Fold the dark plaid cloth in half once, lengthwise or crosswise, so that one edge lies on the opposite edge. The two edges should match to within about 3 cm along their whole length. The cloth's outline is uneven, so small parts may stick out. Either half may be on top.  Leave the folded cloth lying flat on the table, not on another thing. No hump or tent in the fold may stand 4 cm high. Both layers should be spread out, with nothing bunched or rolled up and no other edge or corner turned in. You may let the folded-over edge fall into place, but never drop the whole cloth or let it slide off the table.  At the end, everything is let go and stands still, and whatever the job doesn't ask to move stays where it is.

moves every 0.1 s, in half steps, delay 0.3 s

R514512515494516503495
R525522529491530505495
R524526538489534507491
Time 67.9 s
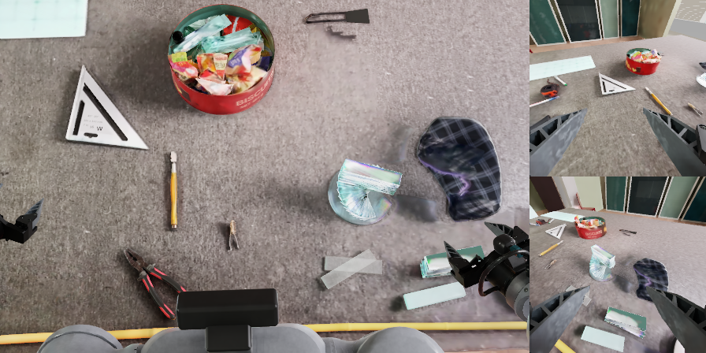C569 R589789334467559573591500541082e591721218 L389789353529558576594500465083e389746228

R522526538489534509493
R520528538489534507490
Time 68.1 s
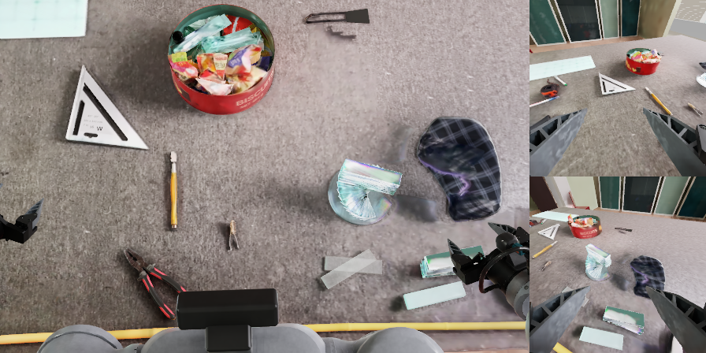C569 R593791337475562574595502530078e592723219 L389789353529558576594500465083e389746228

R520528536489536507494
R518528536491534507491
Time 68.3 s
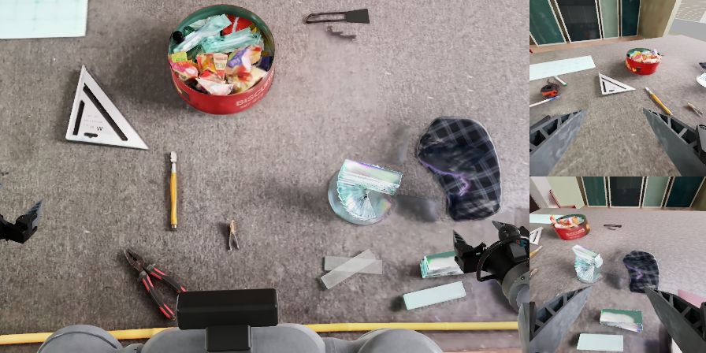C569 R597795341485566574599507513071e593726221 L389789353529558576594500465083e389746228

R518528536491534507494
R520532534489534507491
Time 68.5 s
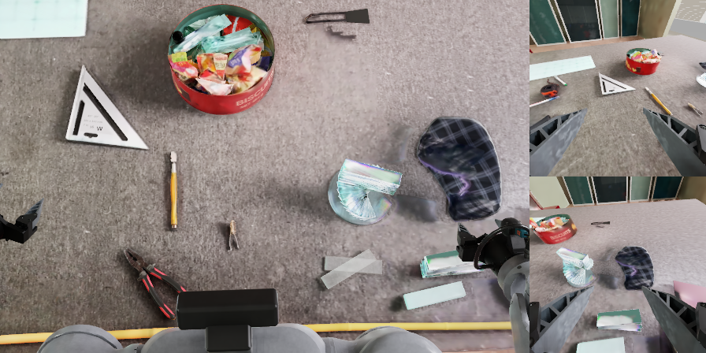C569 R600799344494569572600510499066e594730224 L389789353529558576594500465083e389746228

R518532534489534507494
R518532532491536507491
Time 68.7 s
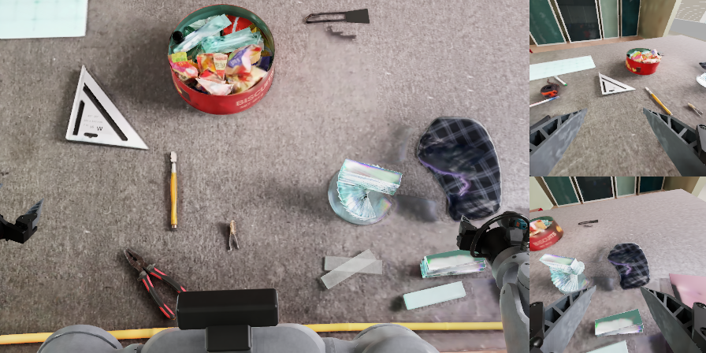C569 R602802347501572570598512486061e595734227 L389789353529558576594500465083e389746228

R516530532491536507493
R515532528491534507490
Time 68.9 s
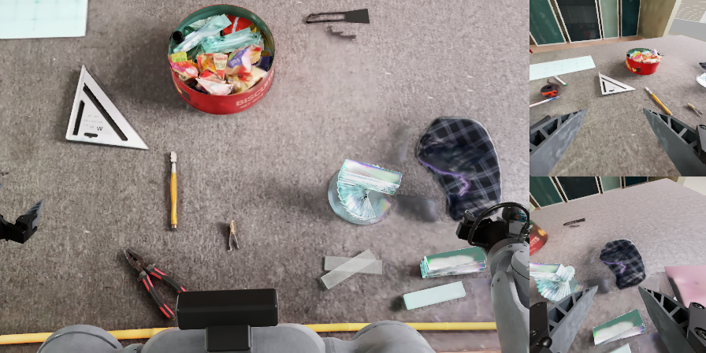C569 R604805349507574567596513475057e596737230 L389789353529558576594500465083e389746228

R513532529491534507494
R513536525489536507491
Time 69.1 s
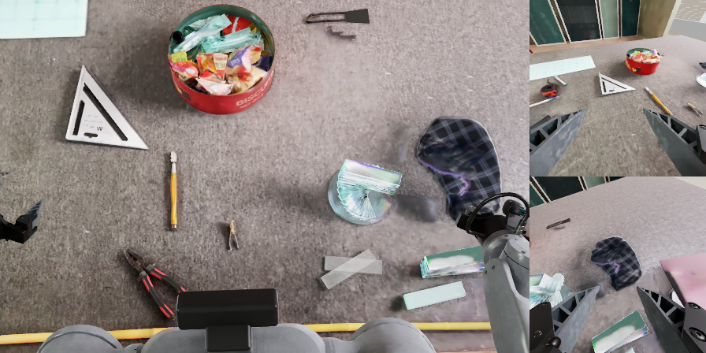C569 R606809351514577562591514462051e597742234 L389789353529558576594500465083e389746228

R511534527489536507494
R509532525491534507491
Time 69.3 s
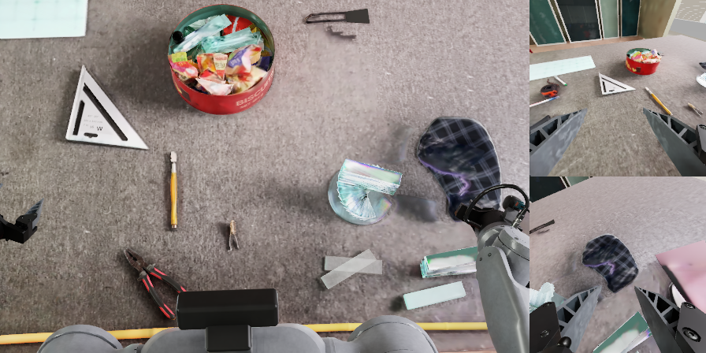C569 R608814353521581555583514447044e597747240 L389789353529558576594500465083e389746228

R509532523491534507494
R508534517491536507495
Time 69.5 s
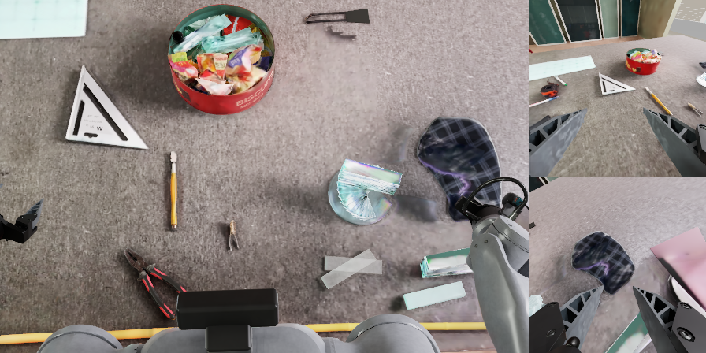C569 R610818354526584548575514435039e597751246 L389789353529558576594500465083e389746228

R504534518491538507500
R500534514489536509500
